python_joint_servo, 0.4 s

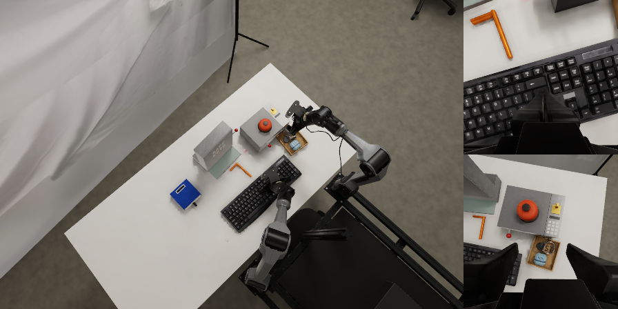R joints -11 90 -75 5 56 -13, 378 -294 217, 41 6 -91, 16 -99 1, 82. L joints -63 118 -74 26 38 -63, 254 -57 38, 34 -10 -93, -30 -95 0, 0. Camera 189 252 1434, 21 -19 -96, -68 -73 -1
right.servo_j([-0.200, 1.575, -1.300, 0.088, 0.977, -0.219])
right.gripper.move(0.082)
left.servo_j([-1.106, 2.064, -1.299, 0.445, 0.672, -1.103])
left.gripper.move(0.000)

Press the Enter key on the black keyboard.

right.gripper.move(0.083)
left.servo_j([-1.102, 2.077, -1.286, 0.442, 0.645, -1.098])
